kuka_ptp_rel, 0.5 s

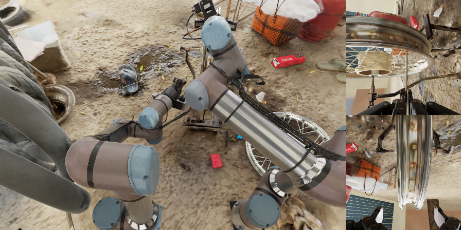R joints -43 -86 -85 -54 41 35, 619 -124 609, 87 -18 -46, 18 98 -5, 87. L joints -98 -100 -129 34 68 -86, 560 -8 330, 84 -48 -24, -23 9 -97, 5. Camera -106 49 1092, 53 -1 -85, -1 -100 0

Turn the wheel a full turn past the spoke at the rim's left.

R: PTP_REL {A1 4.65, A2 7.34, A3 -17.77, A4 -4.45, A5 5.36, A6 13.36}
R: GRIP(87.2)
L: GRIP(0.1)
